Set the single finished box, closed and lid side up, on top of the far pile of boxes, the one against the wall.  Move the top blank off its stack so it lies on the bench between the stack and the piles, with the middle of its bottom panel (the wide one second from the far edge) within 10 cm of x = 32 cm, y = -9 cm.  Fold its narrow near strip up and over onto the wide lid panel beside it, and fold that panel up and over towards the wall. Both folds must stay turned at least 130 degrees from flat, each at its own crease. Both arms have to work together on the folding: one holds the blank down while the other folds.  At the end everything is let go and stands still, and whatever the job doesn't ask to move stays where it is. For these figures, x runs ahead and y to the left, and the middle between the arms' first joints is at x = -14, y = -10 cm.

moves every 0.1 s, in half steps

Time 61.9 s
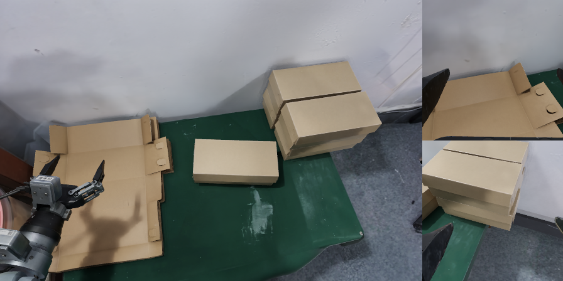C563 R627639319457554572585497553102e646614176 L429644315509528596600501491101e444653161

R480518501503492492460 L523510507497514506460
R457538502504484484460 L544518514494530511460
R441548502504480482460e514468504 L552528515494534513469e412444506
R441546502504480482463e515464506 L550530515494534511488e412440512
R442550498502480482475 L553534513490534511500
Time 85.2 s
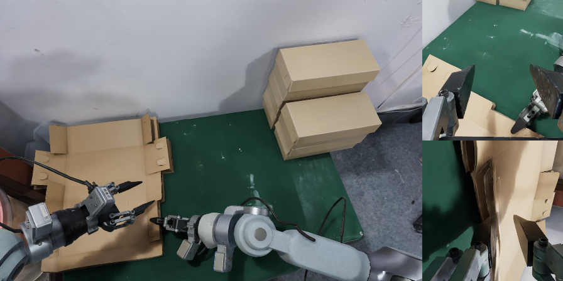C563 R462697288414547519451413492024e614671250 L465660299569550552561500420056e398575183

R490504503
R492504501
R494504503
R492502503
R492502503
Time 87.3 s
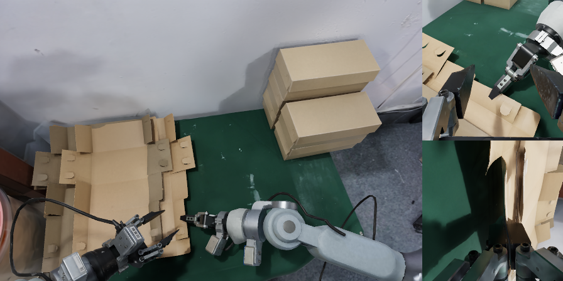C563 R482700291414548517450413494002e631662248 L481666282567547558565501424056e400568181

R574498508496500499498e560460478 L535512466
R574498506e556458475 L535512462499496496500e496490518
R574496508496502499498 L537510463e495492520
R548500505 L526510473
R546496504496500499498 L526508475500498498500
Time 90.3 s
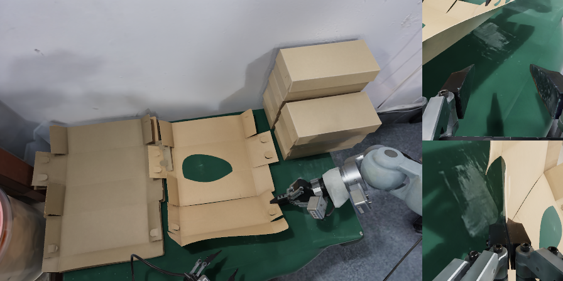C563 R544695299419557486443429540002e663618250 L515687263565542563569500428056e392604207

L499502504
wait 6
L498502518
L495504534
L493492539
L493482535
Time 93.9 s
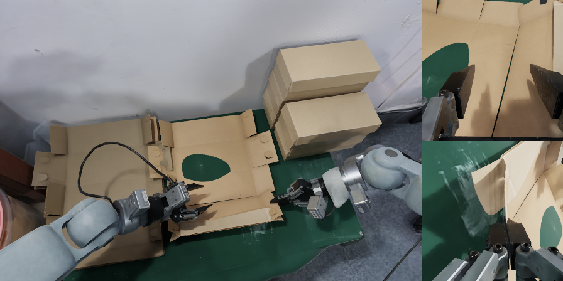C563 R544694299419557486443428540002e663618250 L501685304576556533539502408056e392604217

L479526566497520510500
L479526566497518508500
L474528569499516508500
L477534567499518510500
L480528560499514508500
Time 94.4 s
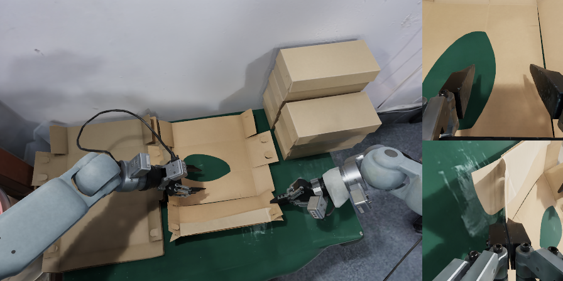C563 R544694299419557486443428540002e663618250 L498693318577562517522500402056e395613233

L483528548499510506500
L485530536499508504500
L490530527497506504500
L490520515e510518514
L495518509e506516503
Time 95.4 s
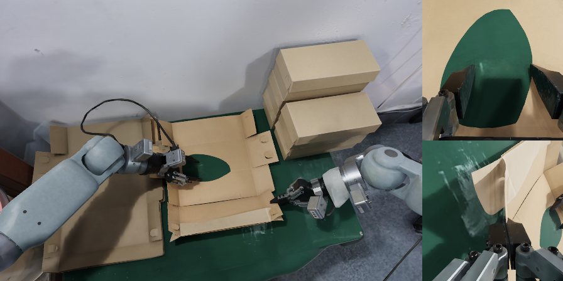C563 R544694299419557486443428540002e663618250 L495702327576564513516500401056e400619243

L498518498
L499514496
L499514496
L499514496
L497512495
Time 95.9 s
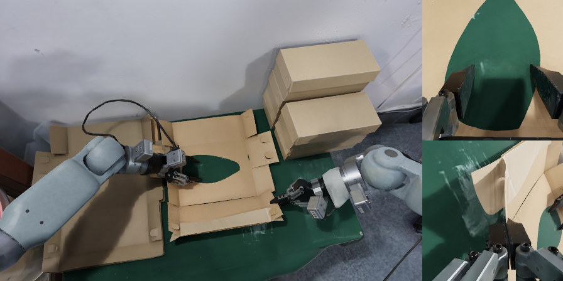C563 R544695299419557486443429540002e663618250 L495703328576564513516501401056e401620243

L497512494
L497512494
L497512494
L497512494
L497512494
L497512494
L497512494
L497512494
L497512494
L497512494
L497512494
R498500500498500500540 L497512494
R496500499498500500540 L497512494
R496502501500500498540 L497512494
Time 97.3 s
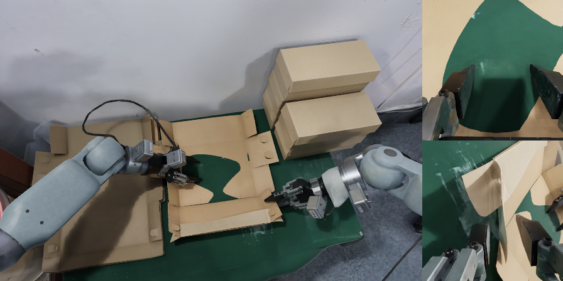C563 R543694299419557486443429541035e663619250 L495703328576564513516501401056e401620243

R498502502500500498540 L497512494
R496500499500500500538 L497512494
R496502499500500500526 L497512494
R494502499500500498511 L497512494
R492504499 L497512494
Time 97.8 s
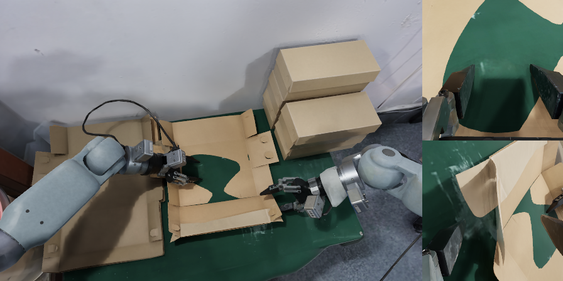C563 R542694300419557486443429540079e662620250 L495703328576564513516501401056e401620243

R478502495 L497512494
R465504491e492514511 L497512494
R455502488502500498500e490518513 L497512494
R455502490 L497512494
R463486493506502497500 L497512494
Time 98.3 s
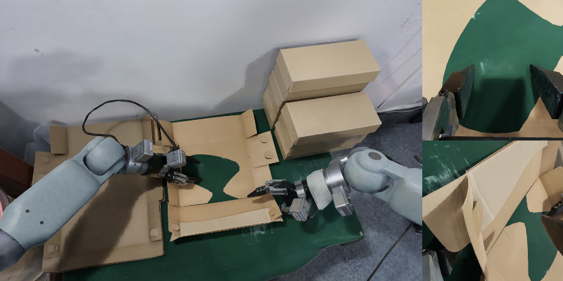C563 R532694298420559488442429540079e660624253 L495703328576564513516501401056e401620243

R474474498513506496500 L497512494
R482458502517506494500 L497512494
R480450499517506496500 L497512494
R483452506519508495500 L497512495
R485454510519508493500 L495512495
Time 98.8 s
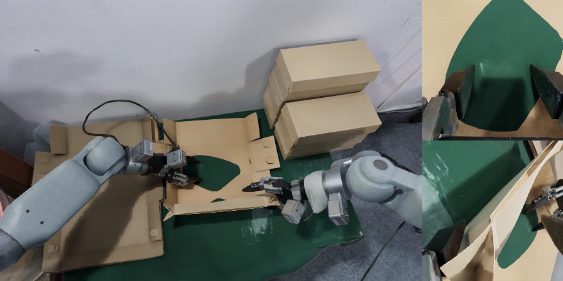C563 R528685301423564504441427534080e662620252 L496703327576563513516501401056e401620243

R486458512519508493500 L495510495
R489462521521508493500 L495508495
R492472515517506494500 L494494497
R497482510513504496500 L494476499
R499492506509504495500 L493472523500506500500
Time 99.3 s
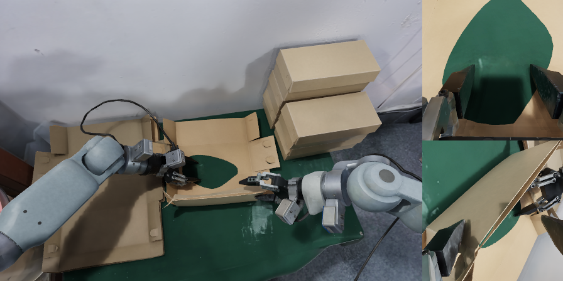C563 R526678305427566518439425526080e662619252 L494702327575565511515499401056e401620244

R499498504507504495500e497510495 L495470550502514498500
R500500500505502497500 L492478574504518499500
R500500498504502499500 L485486583504518501500
L486492559502508500500
R502502498502502498500 L487506539e519516521
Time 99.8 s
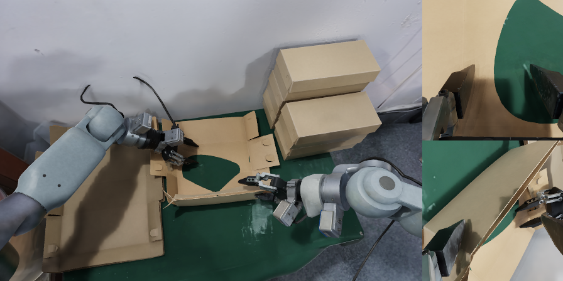C563 R526677306429566523438425524080e662621252 L493700340576565502503500400056e408621258

R502504500503504496500 L493520523e520522515
R500502500503502496500 L502520516
R498502500502500498500 L499516508
R498500516 L497512504
R496500528500502498500 L498514502
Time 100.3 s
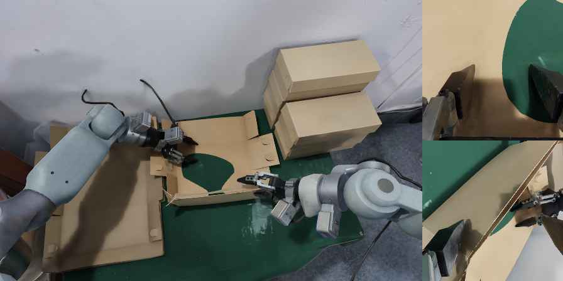C563 R525677307430567525438425523080e661623253 L493703343577564503503501400056e411624260

R494500544 L498512500
R491500549 L496512497
R492508555 L496512497
R494516556 L496512497
R495524550e474542515 L496512497
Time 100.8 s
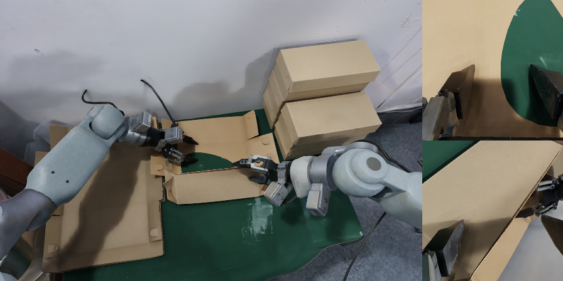C563 R522678319430566526438425523080e655631258 L493703344577563503503501400056e411625260

R495530548e472540512 L497512495
R497532540 L497512495
R500532532 L496512497
R499528520 L496512497
R500524514 L497512495
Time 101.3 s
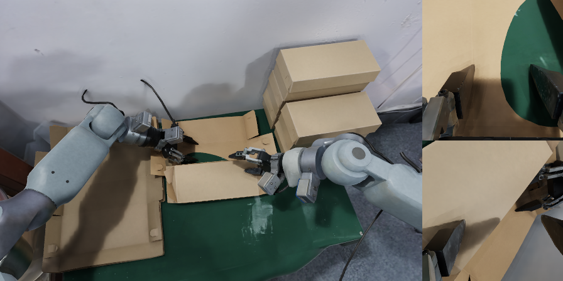C563 R521685326430567526438425523080e651638260 L493703344577563503503501400056e411625260

R500522512 L497512495
R501520510 L496512497
R501518508 L496512497
R501512504 L497512495
R502512502 L497512495
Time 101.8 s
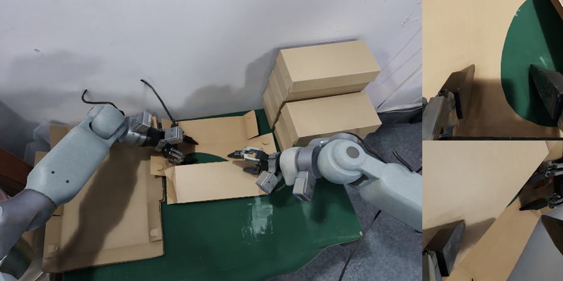C563 R520688328430567526438425523080e649639261 L493703344577563503503501400056e411625260

R501512504 L496512497
R501516504 L496512497
R503516505 L497512495
R504512503 L497512495
R504508501 L497512495
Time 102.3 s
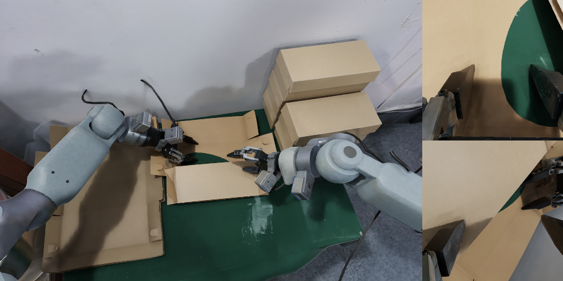C563 R520690329430566526438425523080e649640261 L493703344577563503503501400056e411625260

R502506498 L497512495
R502506498 L497512495
R502506498 L496512497
R504506499 L497512495
R504506501 L497512495
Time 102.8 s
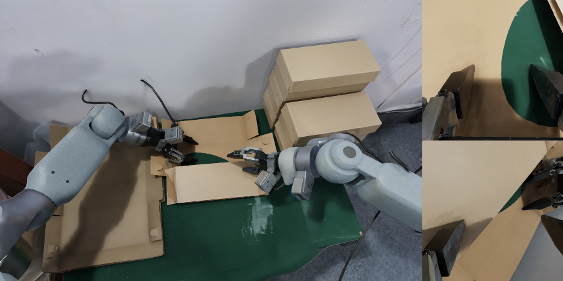C563 R520690329430567526438425523080e649640261 L493703344577563503503501400056e411625260

R502504500 L497512495
L497512495
L497512495
L497512495
L497512495
L497512495
L497512495
R504478499 L492486501
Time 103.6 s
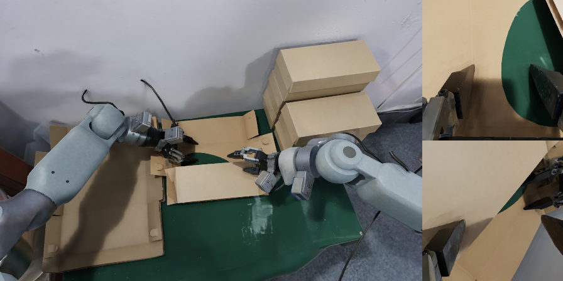C563 R520690329431567526437426524080e649639261 L493703344577564503503500400056e411624260

R507456495 L487462504
R513436494 L478440501
R517432490 L478424501
R532430484 L463420491
R541428479 L454418484
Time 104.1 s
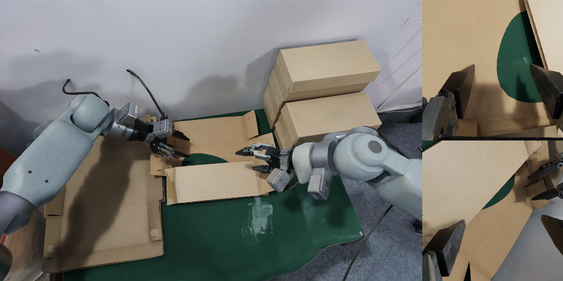C563 R526676325431567525437426525080e655630259 L485690341576565502504499400056e406618255

R548428474e545432464 L442418478
R549428468e546420458 L443416474
R546434470 L445422474
R544440474 L451428477
R531456480 L466446485
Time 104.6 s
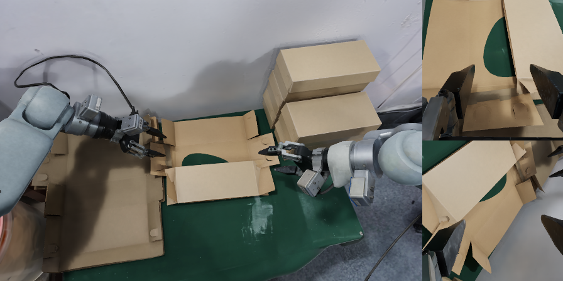C563 R538661319431567526438426524080e666609250 L470674335576565502504499400056e399610246

R522472487 L479460491
R507486491 L495476495
R503494496 L500484500
R498496498 L502488500
R498496498 L504488501
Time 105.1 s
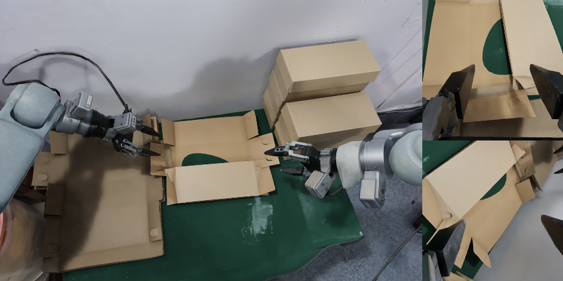C563 R540658317431567526437426524080e667601247 L468671334576565502503500400056e398609244

R498496498 L502492502
R498496498
hold
hold
hold
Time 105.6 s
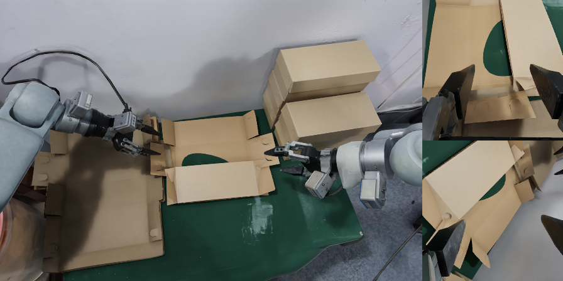C563 R540658317431567526437426524080e667601247 L468670334577564502503500400056e398609244

hold
hold
hold
hold
hold
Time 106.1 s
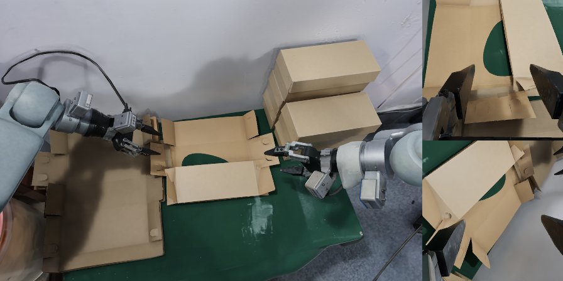C563 R540658317431567526437426524080e667601247 L468670334577564502503500400056e398609244

hold
hold
hold
hold
hold
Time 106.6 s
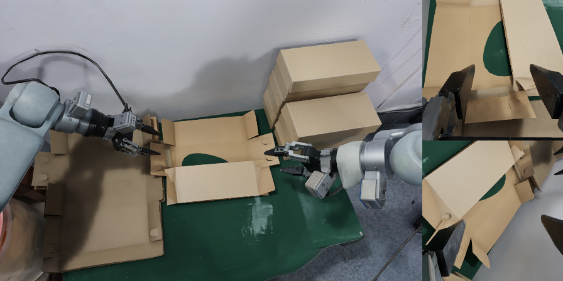C563 R540658317430567526437426524080e667601247 L468670334577564502503500400056e398609244

done
